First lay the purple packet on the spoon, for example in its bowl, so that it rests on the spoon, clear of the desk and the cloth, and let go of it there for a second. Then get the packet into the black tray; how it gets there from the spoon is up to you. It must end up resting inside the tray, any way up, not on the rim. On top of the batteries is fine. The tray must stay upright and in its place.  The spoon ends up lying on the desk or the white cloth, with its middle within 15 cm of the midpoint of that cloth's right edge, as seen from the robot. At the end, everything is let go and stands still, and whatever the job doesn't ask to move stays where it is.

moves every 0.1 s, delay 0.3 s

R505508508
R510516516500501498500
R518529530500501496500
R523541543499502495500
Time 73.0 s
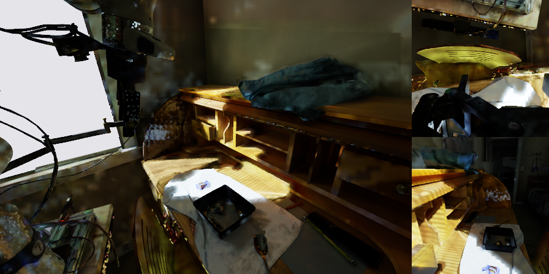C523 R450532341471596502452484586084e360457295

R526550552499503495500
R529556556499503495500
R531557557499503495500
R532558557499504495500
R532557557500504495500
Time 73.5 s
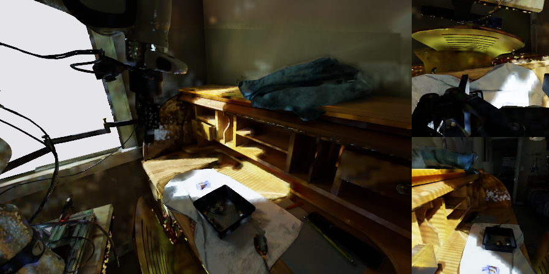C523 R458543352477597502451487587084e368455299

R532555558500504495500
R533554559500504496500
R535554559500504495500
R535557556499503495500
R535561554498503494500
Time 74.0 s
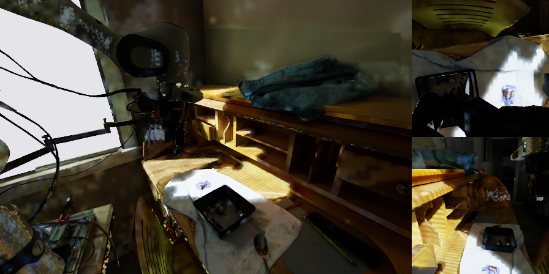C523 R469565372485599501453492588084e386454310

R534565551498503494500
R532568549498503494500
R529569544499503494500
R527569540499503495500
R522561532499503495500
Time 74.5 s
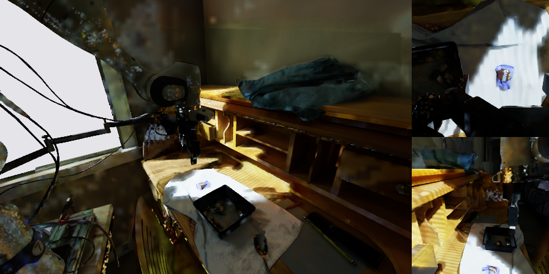C523 R479587391493600501456496590084e407459324

R519552525499502495500
R515533515499502496500
R511516508499501497500
R509503504
R507497502
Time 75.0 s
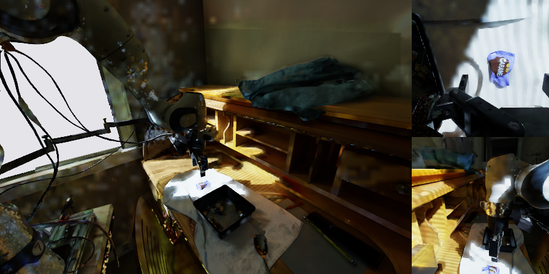C523 R486610403498600500458499591084e423470336

R505496501
R503498499
R502499499
hold
hold
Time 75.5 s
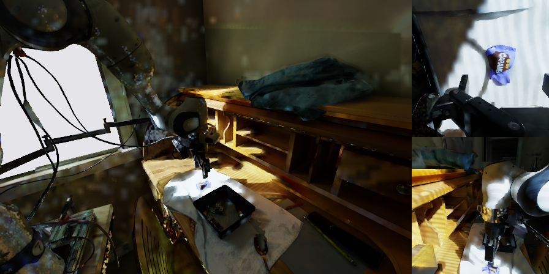C523 R488613405499600500458500591084e425473339

hold
hold
R498511501500504500491
R497523503500508500491
R496534505501509500484
R496540505501509500491
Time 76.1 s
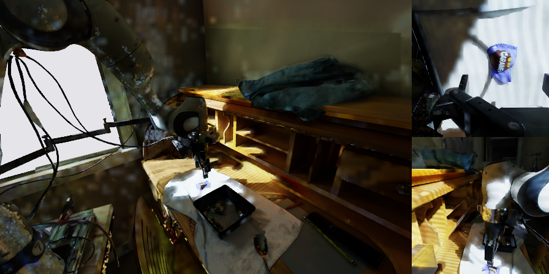C523 R488613405500600499459501591082e425473340

R497540504500508501493
R499534503500507501500
R501524504500505500500
R503519505
R502515504
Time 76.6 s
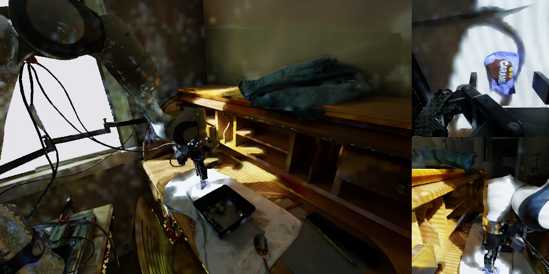C523 R487623406500600499469501595065e428477343

R502514503
R502514503
R502515502
R501515502
R501514502
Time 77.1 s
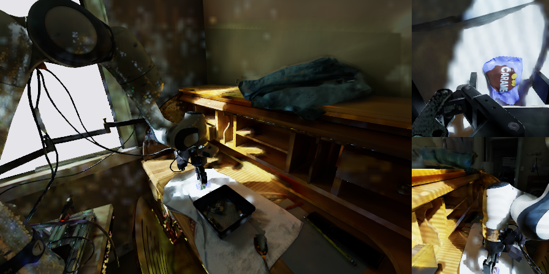C523 R487629406500600499472501596065e430481346

R501511502
R501508502
R501506502
R501505502
R501504502
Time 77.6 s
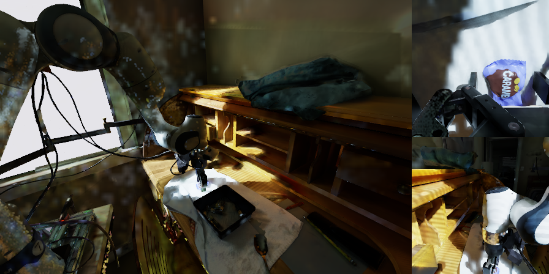C523 R487632406500600499472501596065e431483347

R501503501
R500502501500500500460
R500502500500500501460
R499503499500500501460
R498505495500500501460
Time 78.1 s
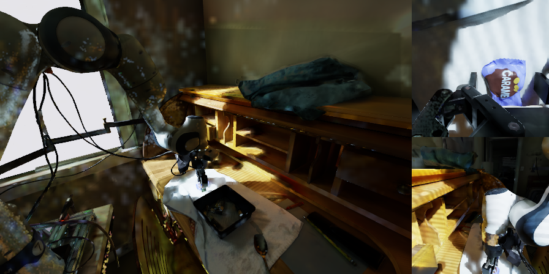C523 R487633407500600500472501596063e431484348

R497506492499500502460
R497506492499500502460
R497506492499500502460
R497506492
R497506492
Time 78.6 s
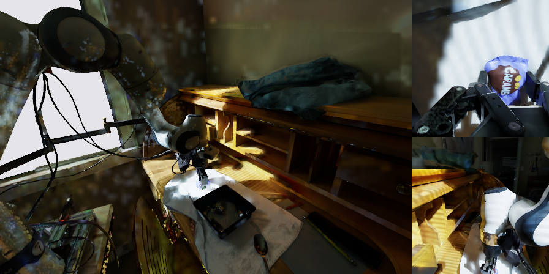C523 R488632409501600500472500596043e431484348

R497506492
R497506492
R497506492
R497506492
R497506492
R497506492
R497506492
R497506492
R497506492
R497506492
R497506492
R497506492
R497506492
R497506492
R497506492
R497494492499496502490
R497481492499493502490
R497458491499486502490
R497436491499480502490
R505421480500476501490
R512416466500473501490
R521435445500472501490
R526457431500471501490
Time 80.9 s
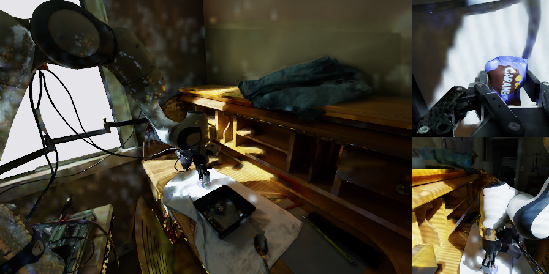C523 R490625408501600500460500592043e430481345

R529477425500471502490
R530488426500471502490
R530491430500471502490
R531491434501471502490
R532490437501471502490
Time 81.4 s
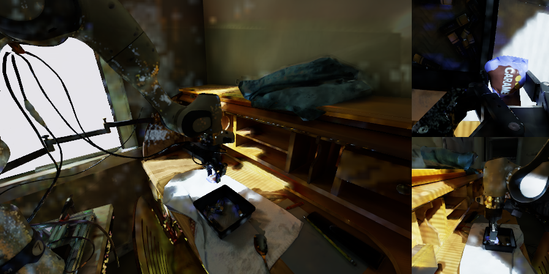C523 R504609387502600499433502574043e428472331

R535491438501471502490
R539491440501471502490
R542492441501471502490
R543494443501471501490
R544495445502472501490
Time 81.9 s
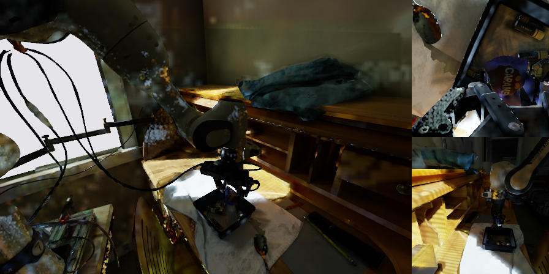C523 R518610358501600499412502547043e433472321

R537500456502478501490
R531504467502484502490
R520502486501490501490
R512498500501493501490
R506493508501495501490
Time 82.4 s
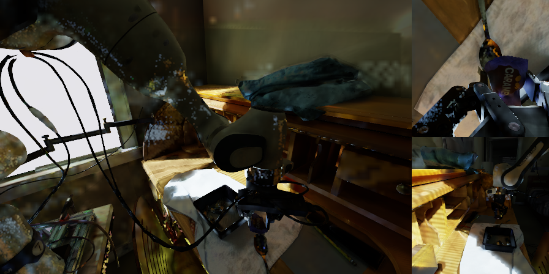C523 R533611333501600499402501519043e439476312

R503489509502496501490
R502487507501497501490
R502487506501497501490
R501489504
R500492502
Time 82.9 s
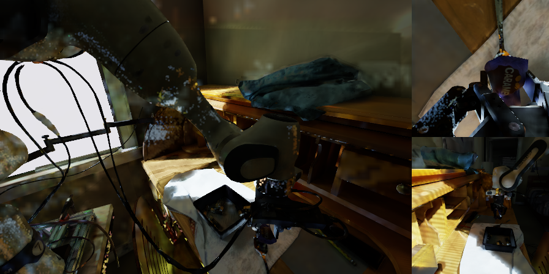C523 R537614330500600499401501514043e443480310

R498494500
R497496499
R497498499
R497499500
R497500501
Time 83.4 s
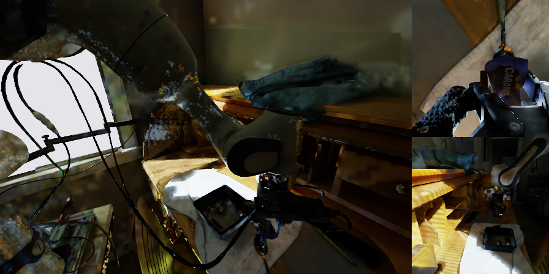C523 R538611331500600500401500512043e443480310

R497501501
R497501500
R497501500
R498500500
hold
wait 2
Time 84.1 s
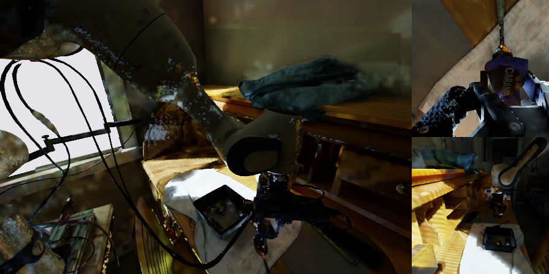C523 R537611331499600499401499511043e442479310

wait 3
R499512499501498499490
R498524497500495499490
R498534497500493499490
R500539496500493499490
R503538496500493499490
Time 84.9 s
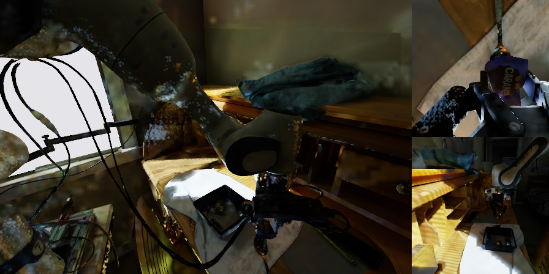C523 R536611331499600500401499511043e442479310

R505531495499494499490
R507526495499496498490
R508521496499497498490
R509519496499498498490
R509518496498498498490
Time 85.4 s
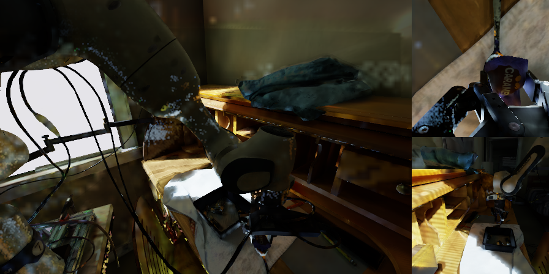C523 R534622331498600501400498505043e445483309

R509516496498498498490
R509513496498498498490
R510510497498498498490
R510508497498498498490
R510508497498498498490
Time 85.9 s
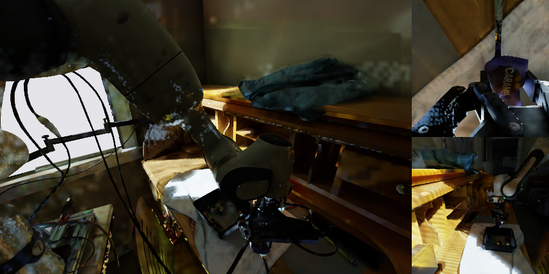C523 R533626330498600501400498504043e447485309

R510508497
R509507498
R507506499499499499534
R505503501500500500534
R503501501500500500534
